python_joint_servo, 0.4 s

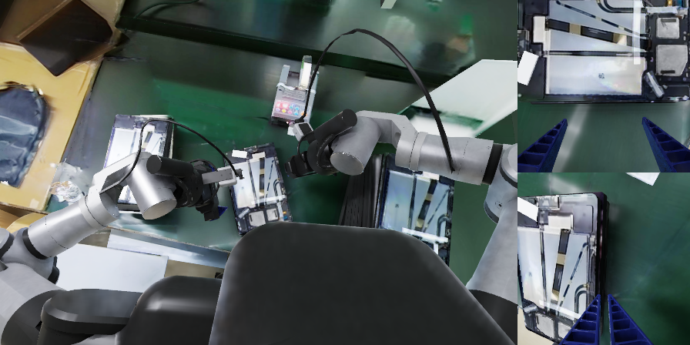R joints -80 -52 93 -98 -91 41 -49, 338 -50 82, 3 40 -92, 34 -87 -37, 11. L joints -18 60 -36 -126 57 64 110, 271 138 85, 14 -43 -89, -95 -30 0, 88. Camera 134 27 895, 24 2 -97, 7 -100 0
right.servo_j([-1.398, -0.900, 1.625, -1.718, -1.597, 0.713, -0.856])
right.gripper.move(0.011)
left.servo_j([-0.307, 1.041, -0.623, -2.202, 0.996, 1.124, 1.911])
left.gripper.move(0.088)

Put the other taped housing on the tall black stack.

right.servo_j([-1.378, -0.872, 1.635, -1.687, -1.582, 0.696, -0.860])
right.gripper.move(0.000)
left.servo_j([-0.302, 1.014, -0.647, -2.159, 0.971, 1.101, 1.933])
left.gripper.move(0.103)
